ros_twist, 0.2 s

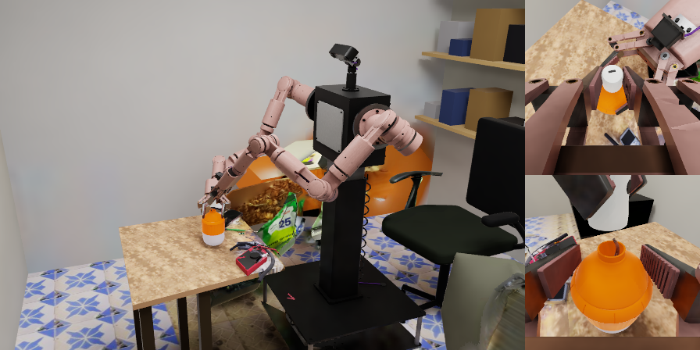R 543 33 127, 32 87 -37, 94 -35 0, 65. L 537 26 190, 35 -53 -77, -83 -56 0, 23. Camera 942 1673 906, -32 -88 -34, -94 35 0

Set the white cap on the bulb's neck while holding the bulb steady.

right_twist: {linear: {x: 0.000, y: 0.000, z: 0.000}, angular: {x: 0.00, y: 0.00, z: 0.00}}
right_gripper: {position: 0.060}
left_twist: {linear: {x: 0.000, y: 0.000, z: 0.000}, angular: {x: 0.00, y: 0.00, z: 0.00}}
left_gripper: {position: 0.017}
